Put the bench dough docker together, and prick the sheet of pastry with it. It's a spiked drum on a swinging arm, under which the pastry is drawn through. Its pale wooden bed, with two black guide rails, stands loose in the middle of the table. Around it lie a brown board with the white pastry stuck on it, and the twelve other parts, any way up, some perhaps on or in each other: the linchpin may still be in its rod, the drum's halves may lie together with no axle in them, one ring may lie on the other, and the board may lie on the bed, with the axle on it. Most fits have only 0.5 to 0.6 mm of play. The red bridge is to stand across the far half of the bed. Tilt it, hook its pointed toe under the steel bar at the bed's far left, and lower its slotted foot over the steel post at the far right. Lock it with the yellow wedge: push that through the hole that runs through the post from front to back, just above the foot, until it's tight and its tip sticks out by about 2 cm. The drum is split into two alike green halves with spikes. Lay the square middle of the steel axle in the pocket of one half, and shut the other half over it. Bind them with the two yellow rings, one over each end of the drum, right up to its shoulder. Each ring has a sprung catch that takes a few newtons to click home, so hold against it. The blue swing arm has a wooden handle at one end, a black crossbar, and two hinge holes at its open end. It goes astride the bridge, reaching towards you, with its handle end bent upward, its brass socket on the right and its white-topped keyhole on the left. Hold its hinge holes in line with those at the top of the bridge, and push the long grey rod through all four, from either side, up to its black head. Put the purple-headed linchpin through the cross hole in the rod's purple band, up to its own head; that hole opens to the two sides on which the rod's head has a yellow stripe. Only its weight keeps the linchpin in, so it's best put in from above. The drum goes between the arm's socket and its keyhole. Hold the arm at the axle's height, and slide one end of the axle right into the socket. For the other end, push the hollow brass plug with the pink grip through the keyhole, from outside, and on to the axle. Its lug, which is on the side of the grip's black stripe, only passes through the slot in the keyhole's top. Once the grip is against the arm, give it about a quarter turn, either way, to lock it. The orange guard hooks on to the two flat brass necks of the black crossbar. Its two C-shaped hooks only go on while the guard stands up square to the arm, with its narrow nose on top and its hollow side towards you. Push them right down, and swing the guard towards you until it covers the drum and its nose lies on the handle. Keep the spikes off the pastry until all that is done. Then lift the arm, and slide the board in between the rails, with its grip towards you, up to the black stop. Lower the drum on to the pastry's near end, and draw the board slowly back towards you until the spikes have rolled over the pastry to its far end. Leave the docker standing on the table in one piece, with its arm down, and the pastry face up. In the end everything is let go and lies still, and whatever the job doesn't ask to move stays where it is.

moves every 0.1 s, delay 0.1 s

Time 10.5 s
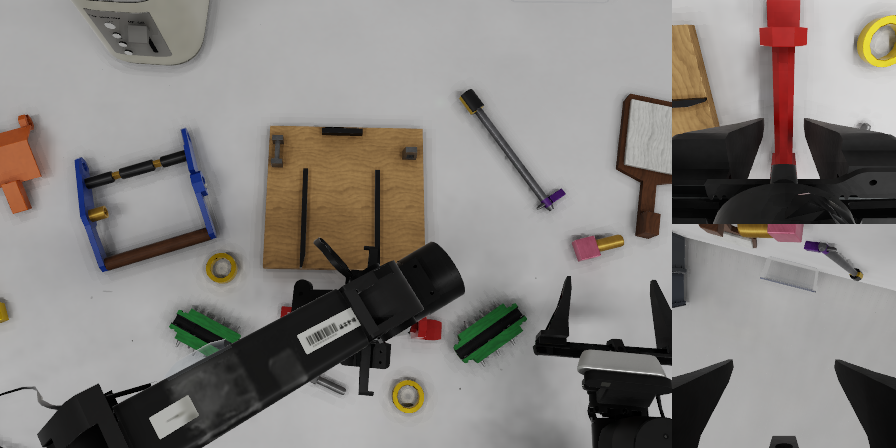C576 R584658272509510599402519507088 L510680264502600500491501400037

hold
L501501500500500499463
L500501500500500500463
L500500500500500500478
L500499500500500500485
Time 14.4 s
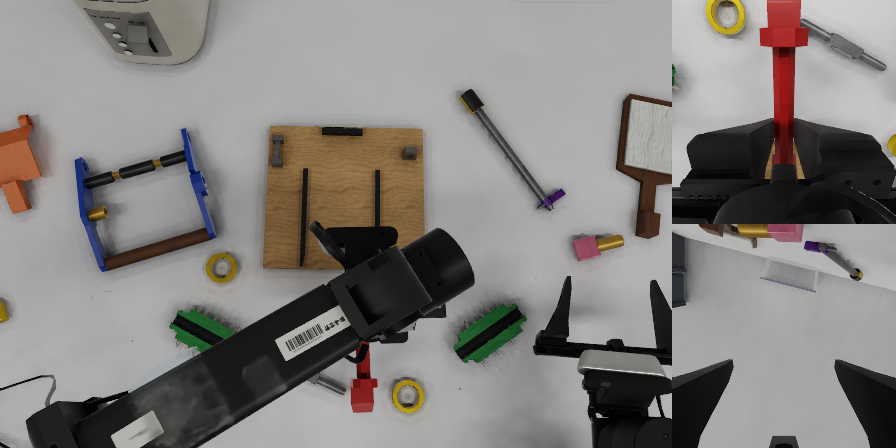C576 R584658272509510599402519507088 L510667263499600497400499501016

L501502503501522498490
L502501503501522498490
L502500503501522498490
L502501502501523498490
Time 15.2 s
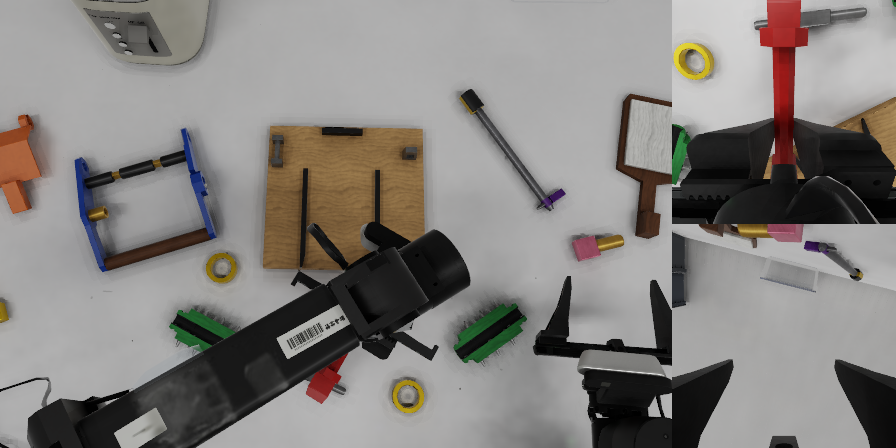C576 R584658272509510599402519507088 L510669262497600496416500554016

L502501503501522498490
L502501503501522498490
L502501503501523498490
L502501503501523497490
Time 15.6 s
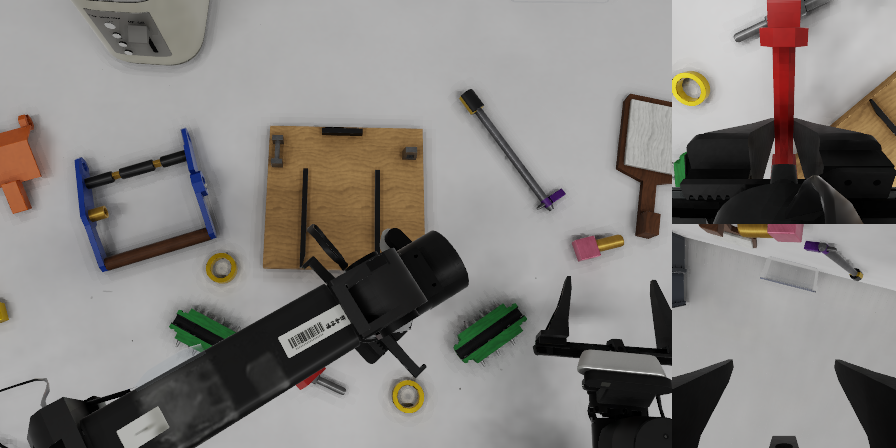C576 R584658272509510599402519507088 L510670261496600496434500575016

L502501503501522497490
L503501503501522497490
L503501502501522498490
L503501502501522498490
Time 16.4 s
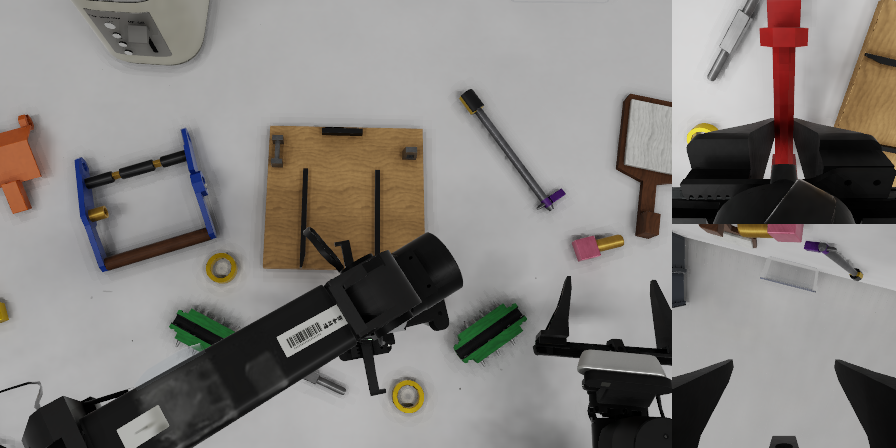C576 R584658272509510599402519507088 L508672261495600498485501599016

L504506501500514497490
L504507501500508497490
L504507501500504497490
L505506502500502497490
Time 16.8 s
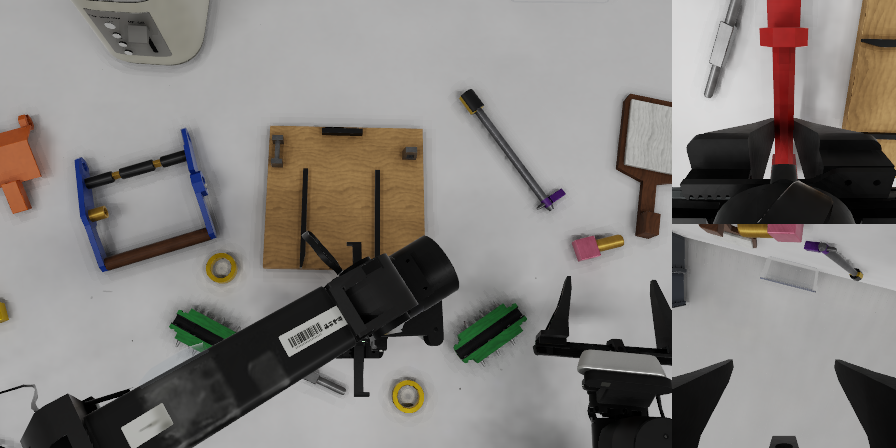C576 R584658272509510599402519507088 L508675261495600499501501600016

L505503501500501497490
L505504501
L504506501
L504506501
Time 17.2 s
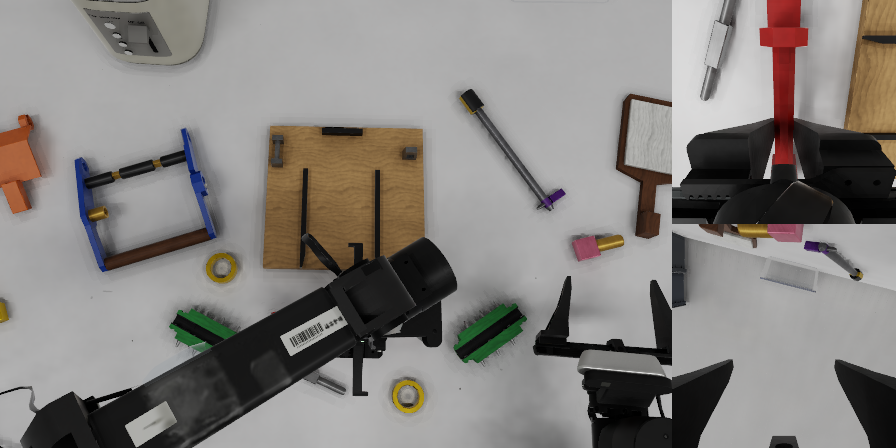C576 R584658272509510599402519507088 L508677261495600499502501600016

L504503501
L504501501
L504501501
L504501501
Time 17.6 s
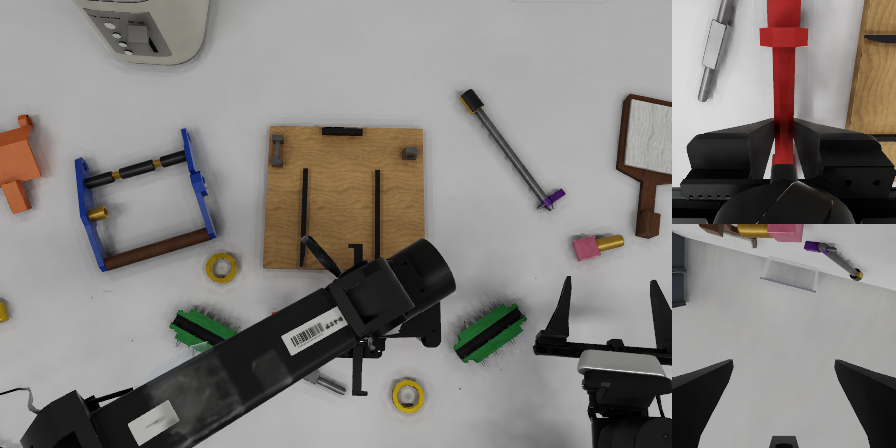C576 R584658272509510599402519507088 L508678261495600499502501600016

L504501501
L503500500
hold
hold
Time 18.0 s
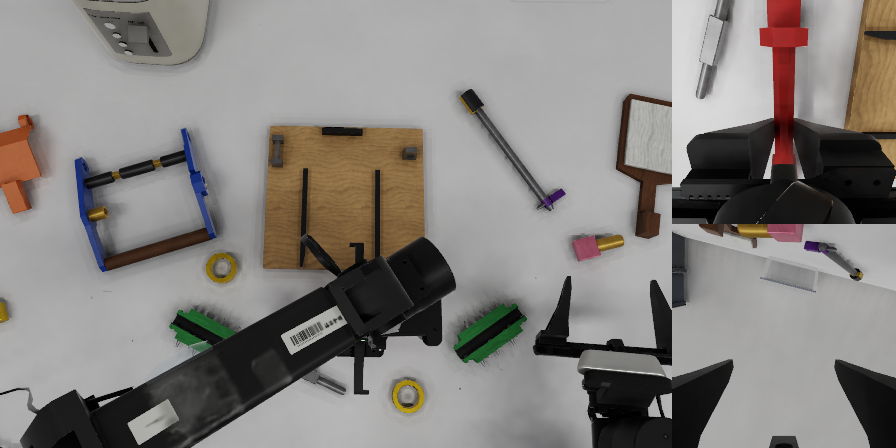C576 R584658272509510599402519507088 L509678261497600499502501600016

hold
hold
L500503499
L500506499
L501506499
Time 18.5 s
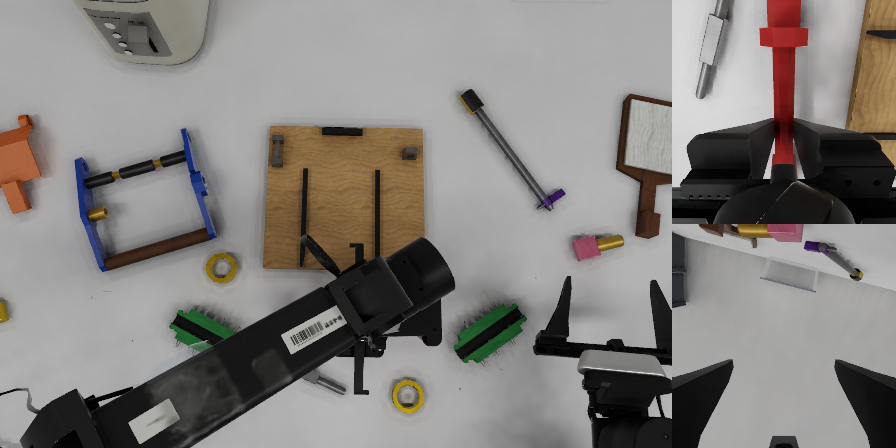C576 R584658272509510599402519507088 L509678261497600499502501600016

L501506499
L501507499
L501505499
L502502499
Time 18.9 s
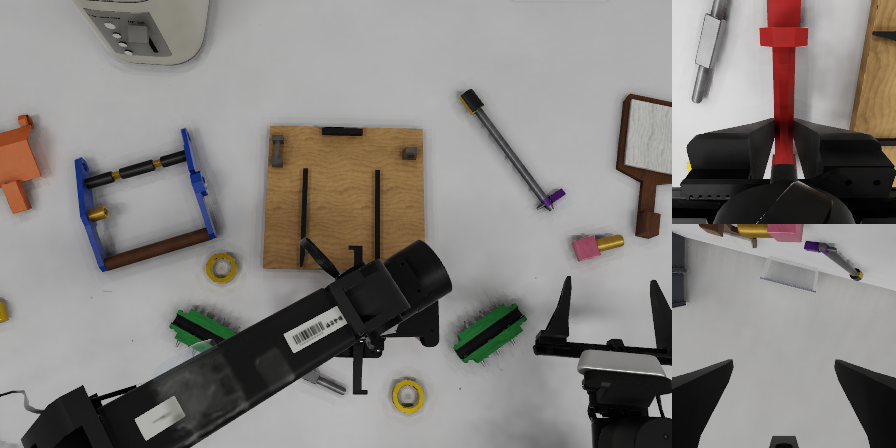C576 R584658272509510599402519507088 L509681261497600499502501600016

L501502499
L500501499
L501501499
L501502499
L501501499
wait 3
L500501499500500500514
L500501499500500500512
L500501499500500500509
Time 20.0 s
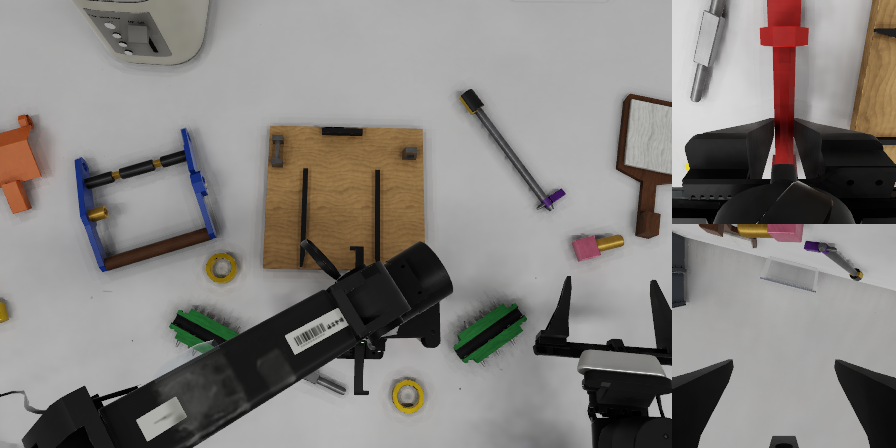C576 R584658272509510599402519507088 L509681260497600499502501600022

L499498501
L499497501
L499498501
L499498501
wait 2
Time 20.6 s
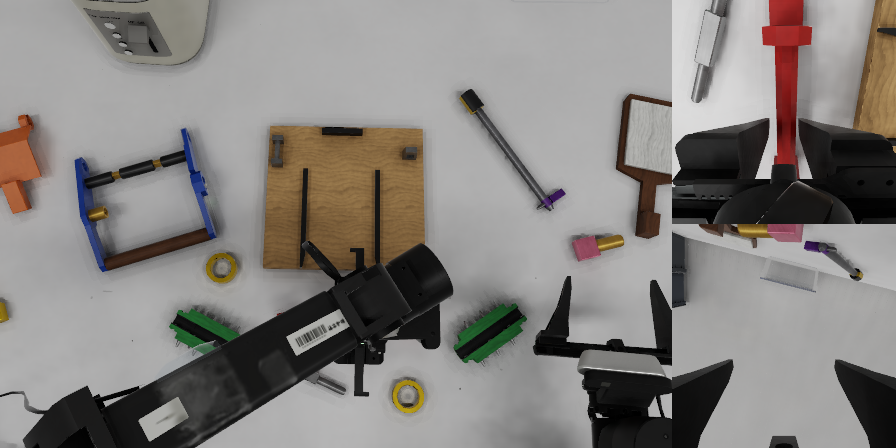C576 R584658272509510599402519507088 L509682260497600499502501600026

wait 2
L500494500
L500489500
L500478500
L499471499501501500500
L499476498506502499509
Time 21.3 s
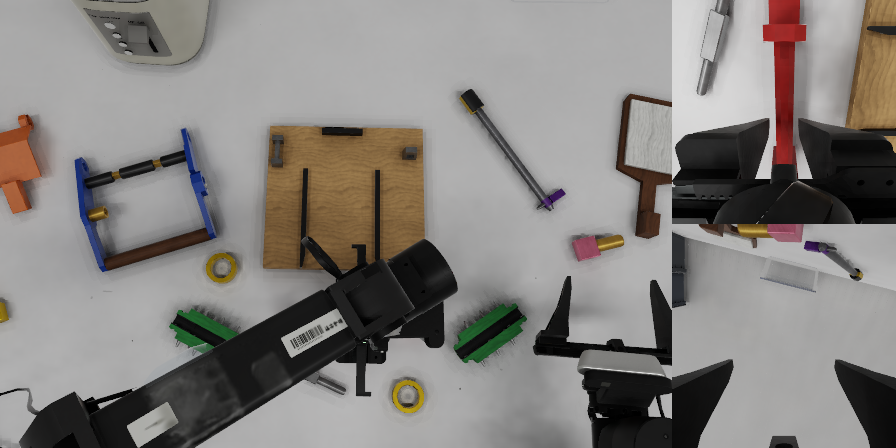C576 R584658272509510599402519507088 L510676261498600499502501600026

L499485498511504499509
L502493498515505499505
L504496500519505497500
L505496500520504495500
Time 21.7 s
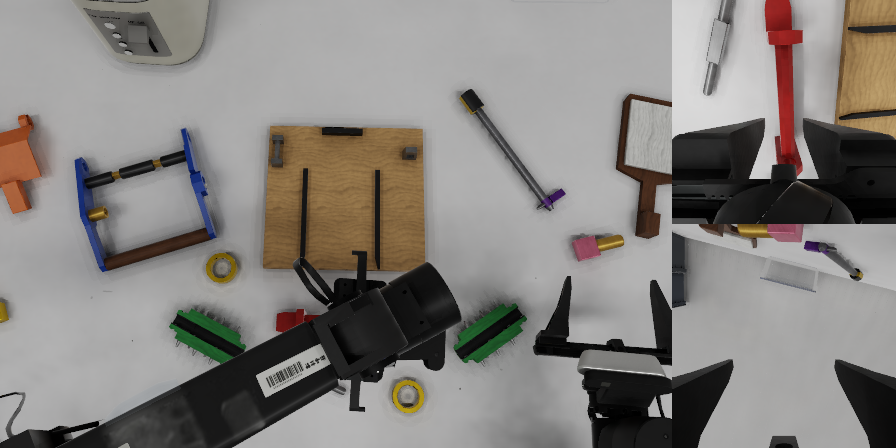C576 R584658272509510599402519507088 L509671259500599513508487599035

L505494501521504494500
L505493501521503492500
L504491500521503492500
L504492500520502491500
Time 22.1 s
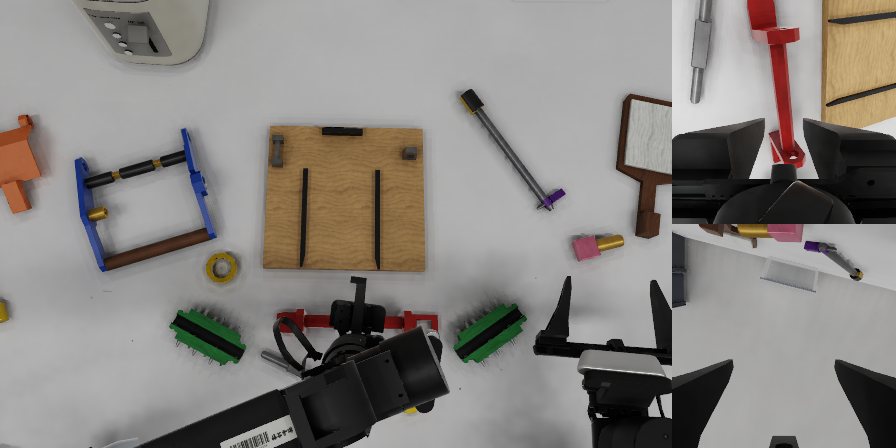C576 R584658272509510599402519507088 L508670257508593537512462592035

L503495499520501490500
L501500499517500490500
L502503500514499491500
L502503501511499492500
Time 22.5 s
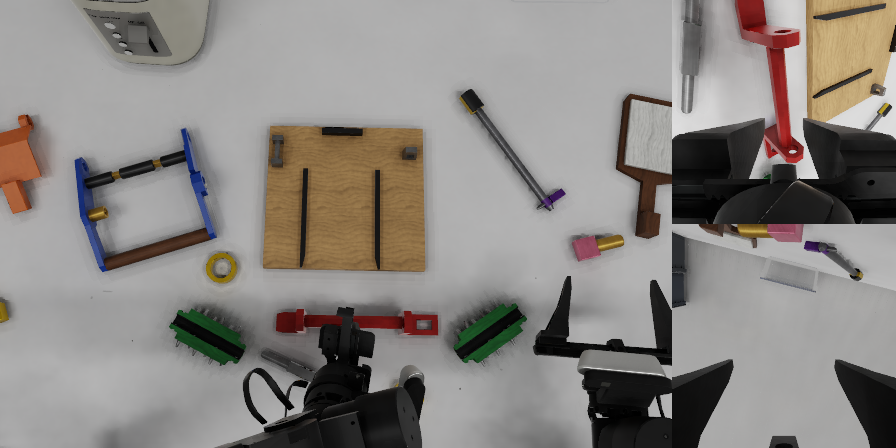C576 R584658272509510599402519507088 L507670256518581556510442581035

L502502500509499493500
L503500501507499494500
L502500500506499495500
L500500500505499495500
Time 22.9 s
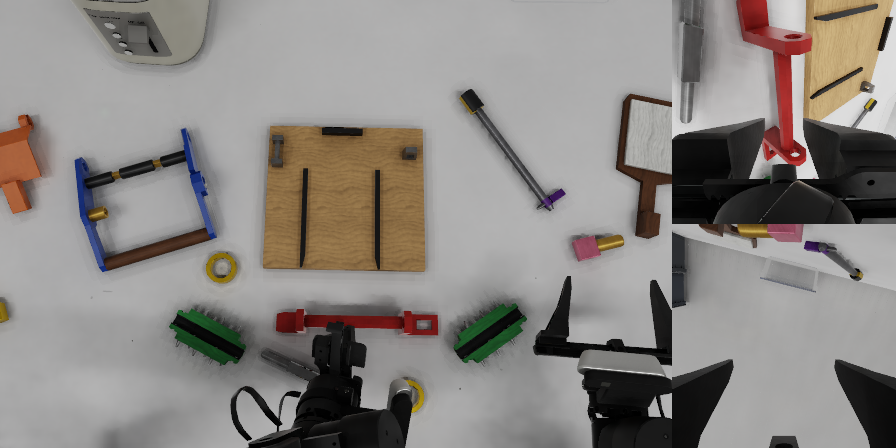C576 R584658272509510599402519507088 L506673255522575563506435575035

L500501499506499495500
L501499500505499496500
L503497501503500497500
L503495502502499497500
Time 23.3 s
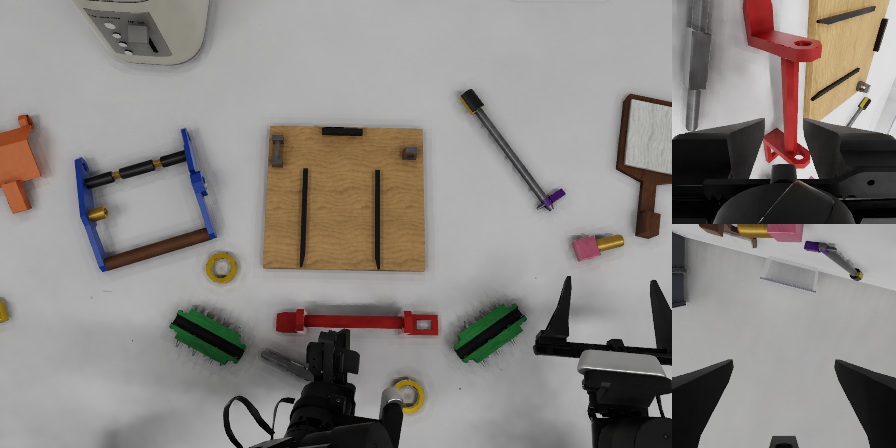C576 R584658272509510599402519507088 L505674254524571566504431572035

L503497502
L502497502
L502497501
L502498501
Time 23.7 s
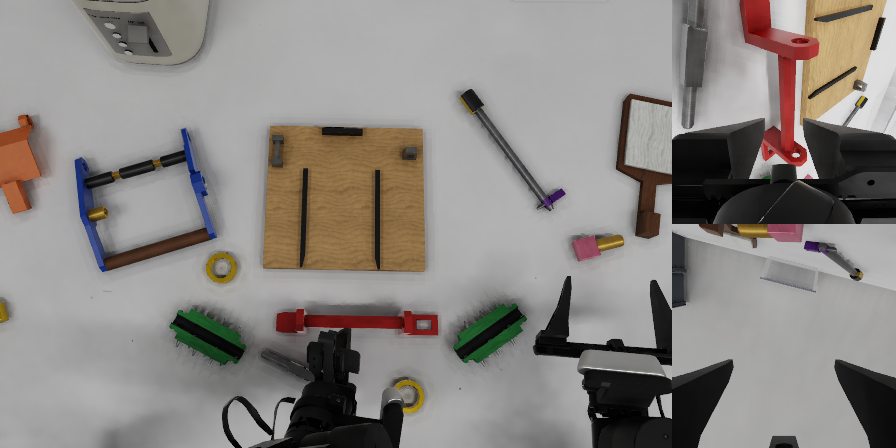C576 R584658272509510599402519507088 L506674255525570567503431572035

hold
hold
hold
hold
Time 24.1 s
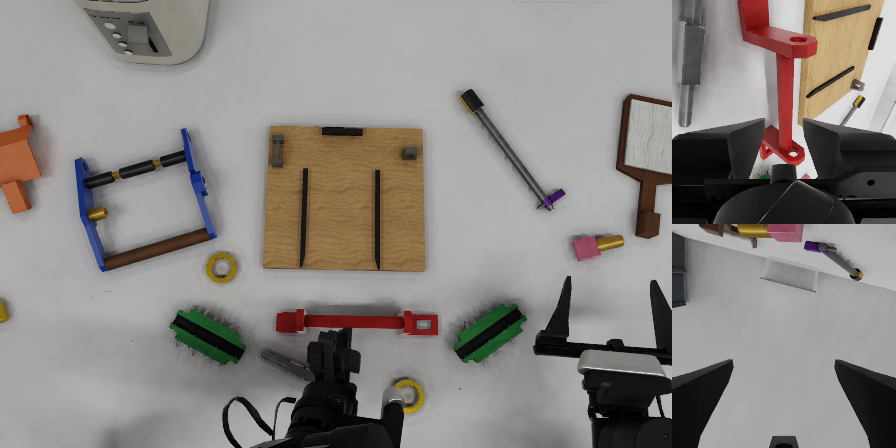C576 R584658272509510599402519507088 L506673255525570567502430571035

L502504505
L504509509
L505511512
L505511510
L504509508
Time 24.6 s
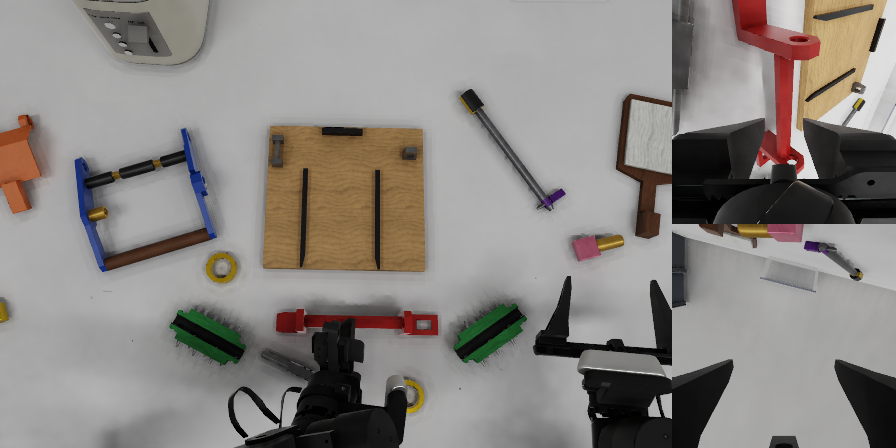C576 R584658272509510599402519507088 L508676258524569568501430571035

L503508506
L502507505
L502507505
L502507505
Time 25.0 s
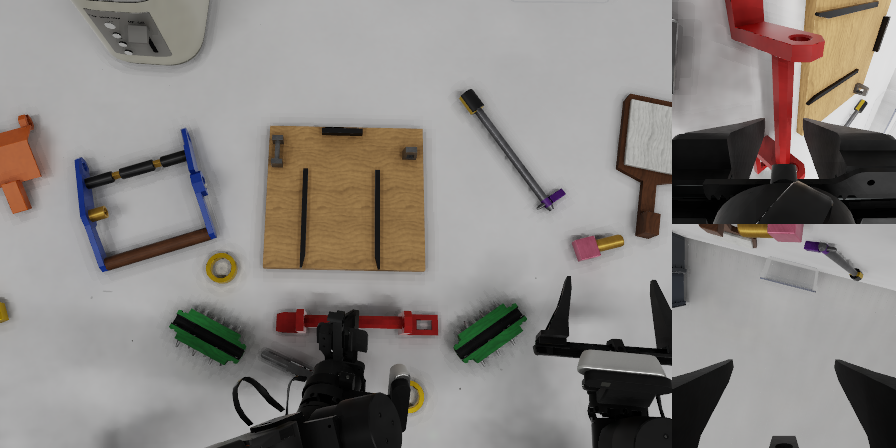C576 R584658272509510599402519507088 L509679261525569568501430571035

L502507505
L502506503
L501504501
L500503500
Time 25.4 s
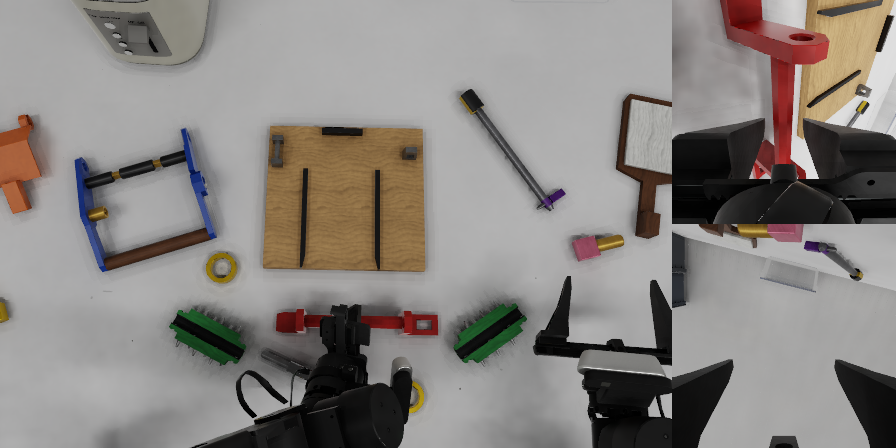C576 R584658272509510599402519507088 L510680262525569568501430571035

L499502500
L499502500
L499503500
L499502500
L500501499
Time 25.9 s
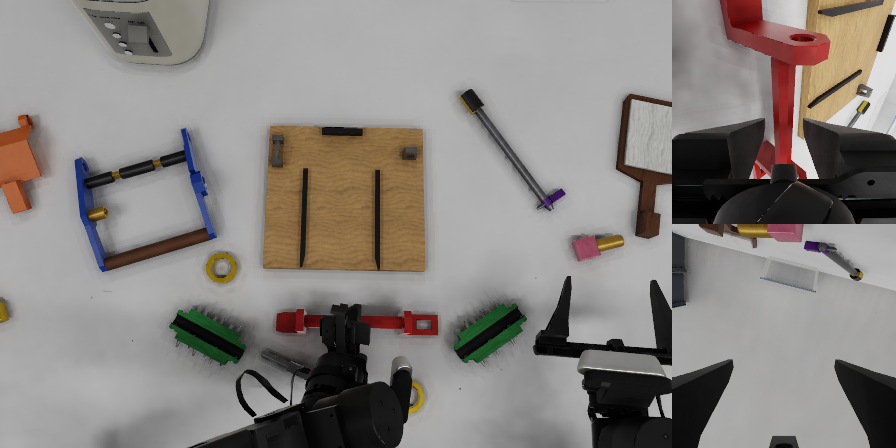C576 R584658272509510599402519507088 L509681263525569568501430571035

L500501499
hold
L500501500500500500465
L500500500500500500465
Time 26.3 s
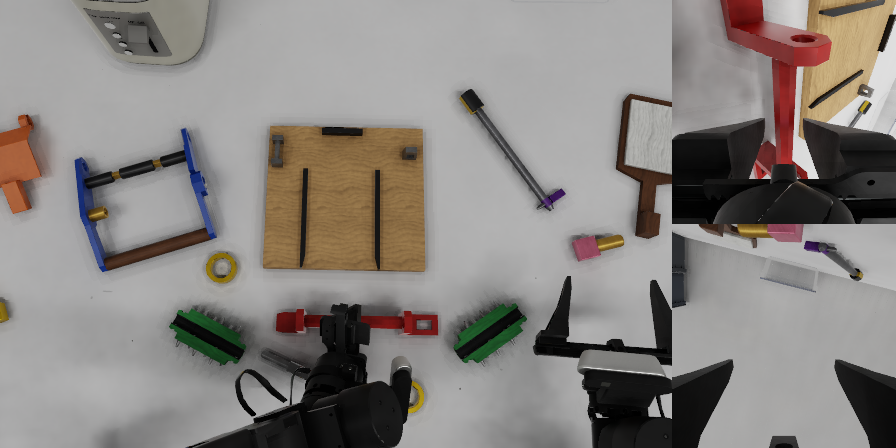C576 R584658272509510599402519507088 L509681263525570567502430571028

L500500500500500500479
L500501500499500500485
L500500500499500500485
L500500500500500500484
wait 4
L500496500
L500491500
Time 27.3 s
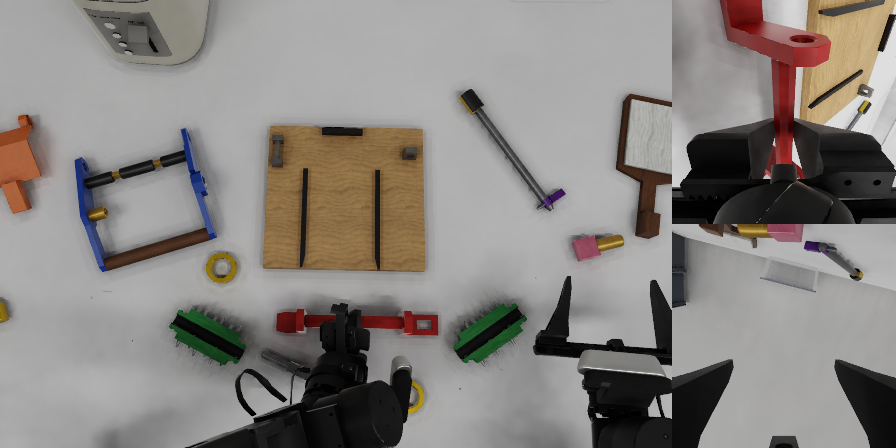C576 R584658272509510599402519507088 L509681263525570567502430571016

L500481501
L502472503
L506473515500499498490
L509479526499499498490
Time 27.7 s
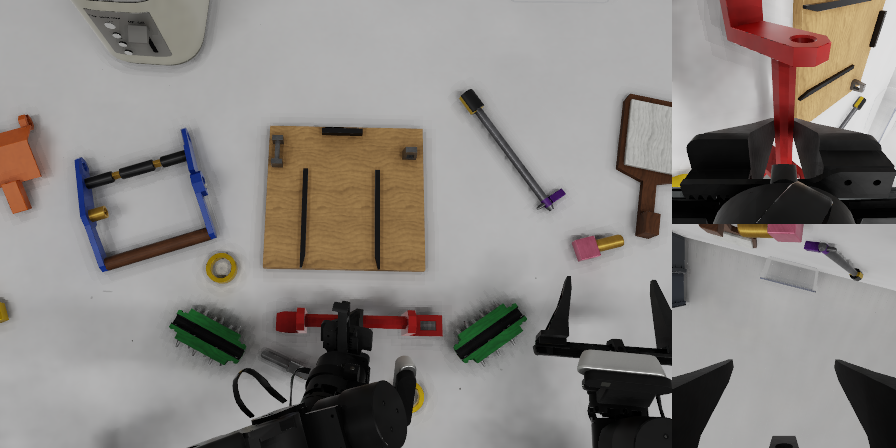C576 R584658272509510599402519507088 L510674263526570566502431572016

L510487534498499497490
L511492536498500497490
L511494537499500496490
L511493538500500495490
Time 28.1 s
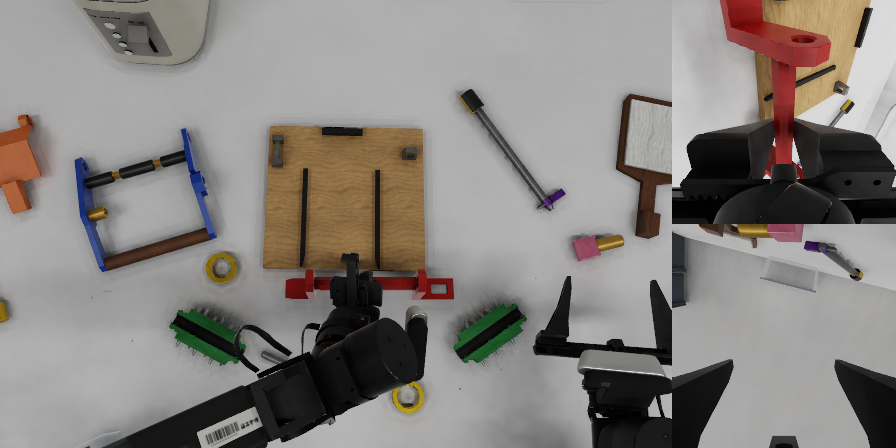C576 R584658272509510599402519507088 L513671276526572564499434575016

L509492539501500495490
L507491539501501495490
L505491539502501495490
L504491540502501495490
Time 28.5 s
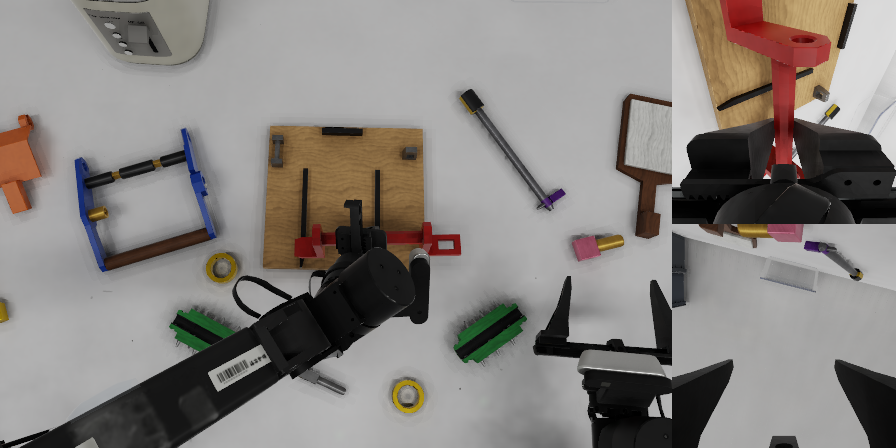C576 R584658272509510599402519507088 L515670290529572563495435576016

L503491539502501496490
L500491539503501496490
L498491539504501496490
L498491540504501495490
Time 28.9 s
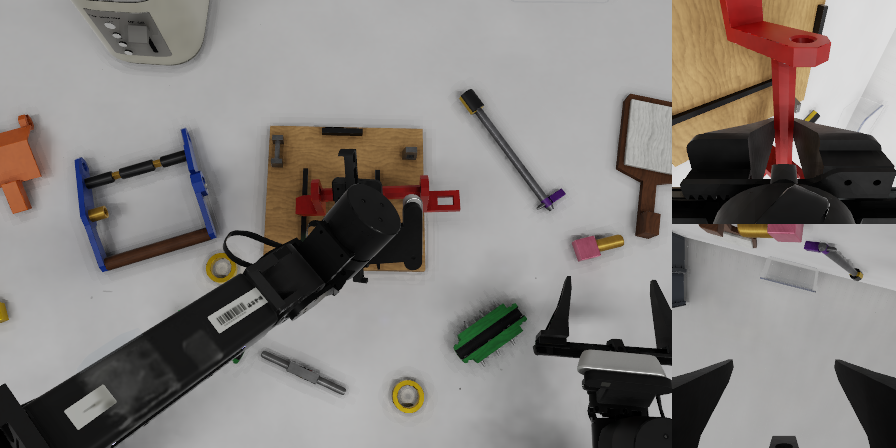C576 R584658272509510599402519507088 L515668305532570564493435576016

L497492536504501496490
L496493531504501496490
L497495525503502497490
L498494521503501497490
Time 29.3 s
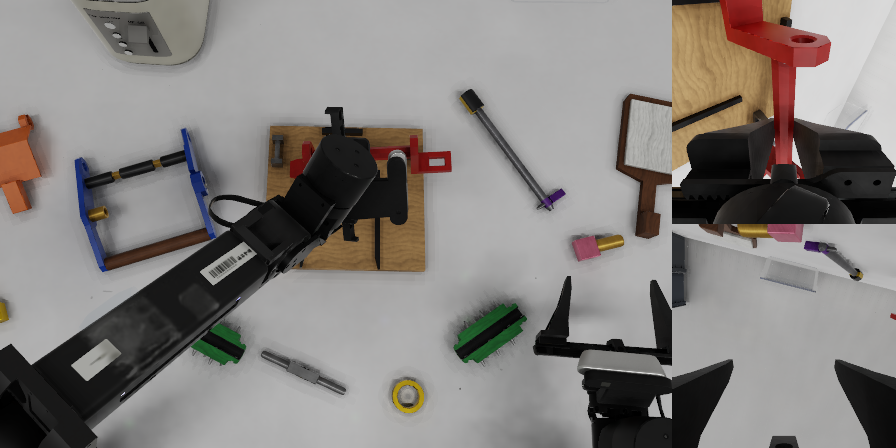C576 R584658272509510599402519507088 L512668317535568565490434574016

L500494514503501498490
L501498510503501498490
L501502508503501498490
L500503508
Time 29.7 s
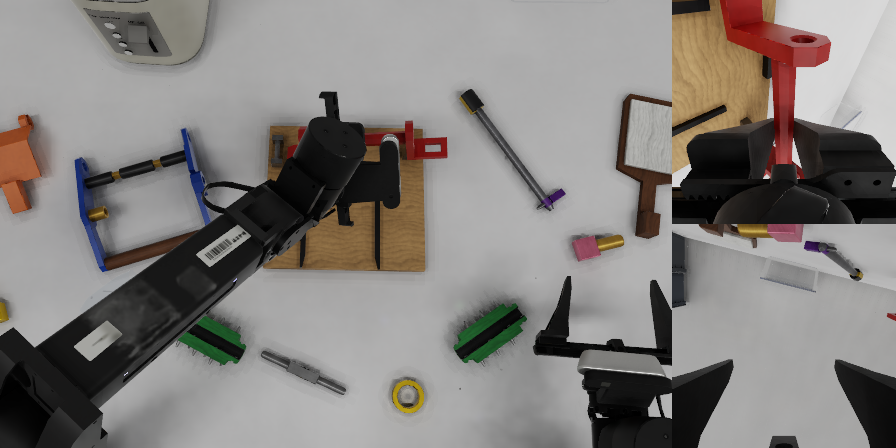C576 R584658272509510599402519507088 L511668321536566566490433573016

L499503508
L500501507
L500502505
L501504503
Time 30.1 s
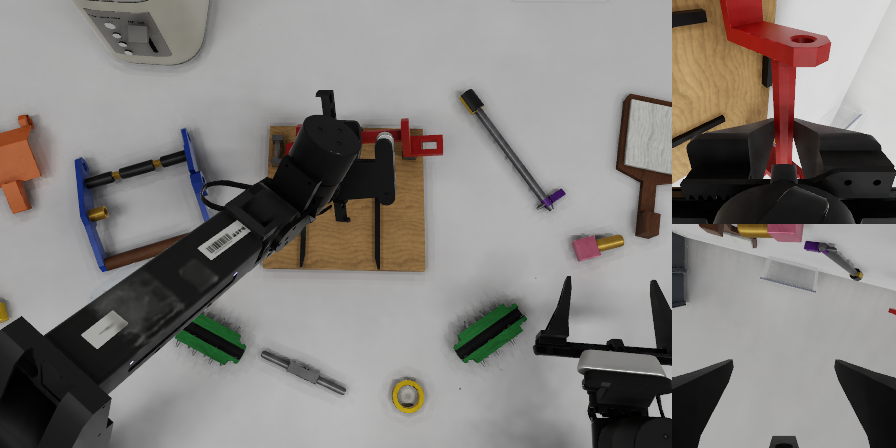C576 R584658272509510599402519507088 L510670323537566566490432573016

L501503502
L502500503
L502497503
L502496503
